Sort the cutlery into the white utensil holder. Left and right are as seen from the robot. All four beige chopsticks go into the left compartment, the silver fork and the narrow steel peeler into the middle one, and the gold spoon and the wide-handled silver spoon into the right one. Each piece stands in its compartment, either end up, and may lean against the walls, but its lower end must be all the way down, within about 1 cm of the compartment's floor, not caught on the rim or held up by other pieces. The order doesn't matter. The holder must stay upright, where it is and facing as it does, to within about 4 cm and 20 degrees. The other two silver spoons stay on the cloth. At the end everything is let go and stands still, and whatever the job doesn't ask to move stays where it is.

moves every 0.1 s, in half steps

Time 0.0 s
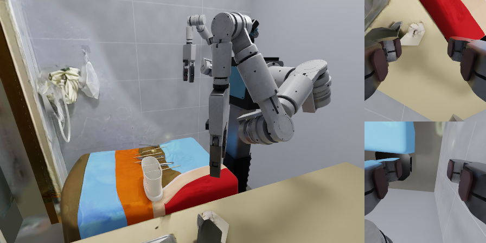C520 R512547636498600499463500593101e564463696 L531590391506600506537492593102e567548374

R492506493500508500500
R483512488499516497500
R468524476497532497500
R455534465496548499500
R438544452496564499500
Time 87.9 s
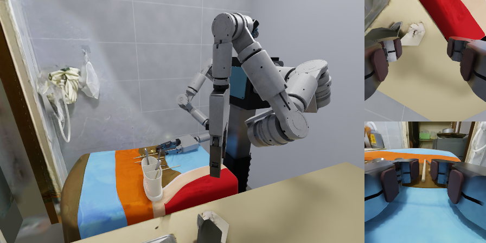C520 R456651521408509462462503593033e507590601 L531591391505600506537493593102e572544368

R500504500e506510513
Re506510513
R499502504
hold
hold
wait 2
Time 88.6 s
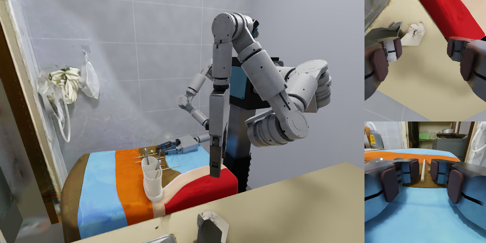C520 R456651522408509462462503593033e507591603 L531591391505600506537493593102e572544368

R500502500502500501485
R500502500502500501485
hold
hold
hold
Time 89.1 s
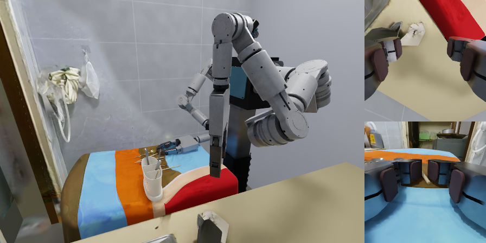C520 R456651521408509462462502593017e507591603 L531591391505600506537493593102e572544368

hold
hold
hold
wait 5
R500490500
R500482500
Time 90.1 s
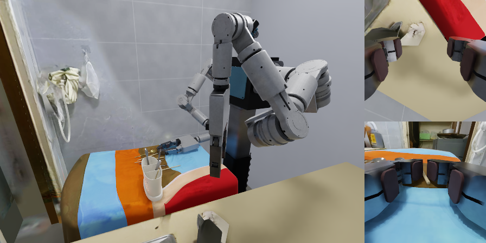C520 R457651521408509462462502592017e507591603 L531591391505600506537493593102e572544368

R500468500
R500456500
R498462499e486494514
R498472499e493500519
R499488504
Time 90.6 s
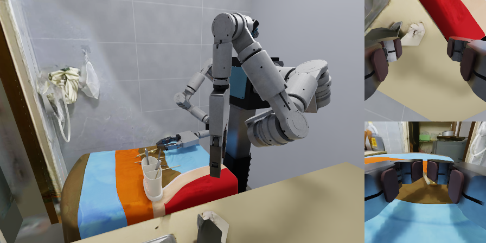C520 R457643521408509462462502593017e503588605 L531591391505600506537493593102e572544368

hold
hold
hold
R488492498492504499500
R481484493484508498500
R464468489467518492500
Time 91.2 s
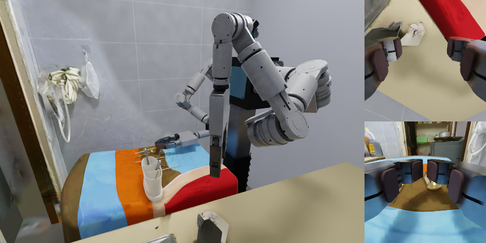C520 R453639521406507466467512594017e504588603 L531591391505600506537493593102e572544368

R450454484452526485500
R441442481439538476500e523506470
R438434478429546468500e529502455
R440436478427552461500
R446436474428552457500
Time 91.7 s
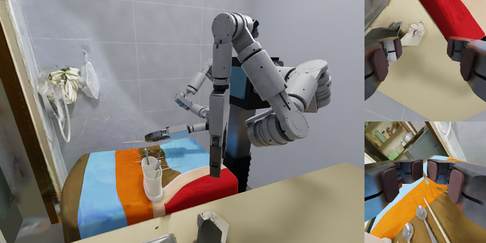C520 R438623515403524498515569571017e509585590 L531591391505600506537493593102e572544368

R451426465430552453500
R452418462430554452500
R466406445431550450500e505408398
R479398433432544446500e497382403
R506402419440532447500
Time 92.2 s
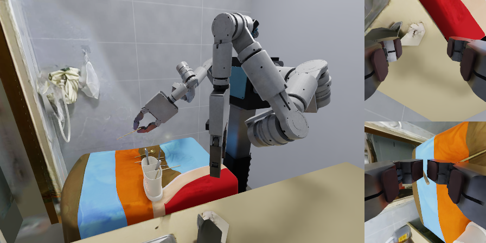C520 R429600501429570508570571502017e509562566 L531591391505600506537493593102e572544368

R523400413447520451500
R541408409456510457500e465368475
R544410414463504461500e468378489
R547414417466500464500
R556418416467496467500
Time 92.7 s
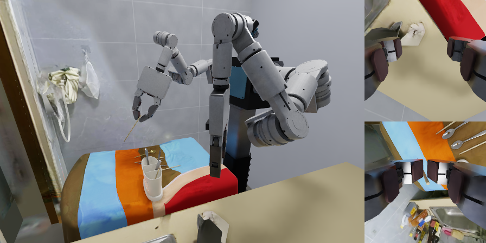C520 R441578478462590480591534477017e504532559 L531591391505600506537493593102e572544368

R565428415469494468500
R566434415471492468500
R572450411470492466500
R577466404469492463500e488474509
R567514414473498463500e486510510
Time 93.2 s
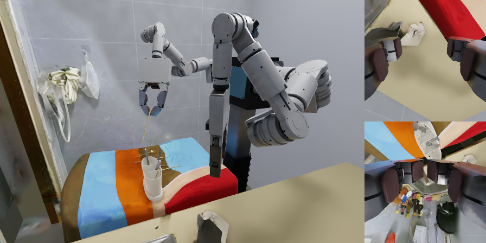C520 R461564451494587451598495480017e503520558 L531591391505600506537493593102e572544368

R557558425479502463500
R544574450487502472500
R529576472495504479500
R518556485498504487500e493530508
R513534494500502494500e490520511
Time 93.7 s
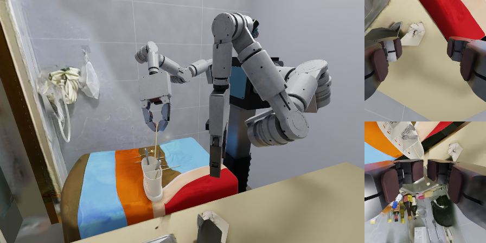C520 R470580441510582444594474478017e502530559 L531591391505600506537493593102e572544368

R502520501
R500506500
hold
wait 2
R500510500
R497520501
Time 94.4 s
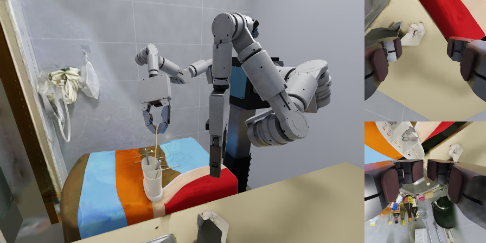C520 R470582441510582444594473478017e502531560 L531591391505600506537493593102e572544368

R497538501
R496554501
R497562497e493536514
R500562494e492532516
R498560495
